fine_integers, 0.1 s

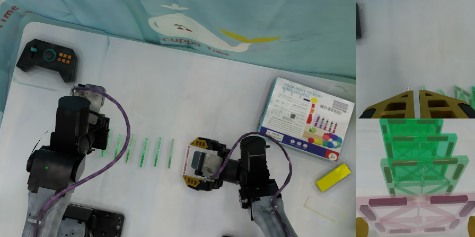R 208 -10 56, 4 90 -44, 100 -3 4, 74. L 265 229 172, 47 0 -88, 0 -100 0, 0. Camera 220 32 1087, 9 1 -100, 20 -98 1
20813,-1011,5601,-15500,-15436,-10053,7366,26486,22942,17162,-30436,-32,-7600,0

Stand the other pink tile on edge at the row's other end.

21387,-795,5356,-15444,-15517,-10245,6186,26465,22959,17133,-30446,-60,-7576,0
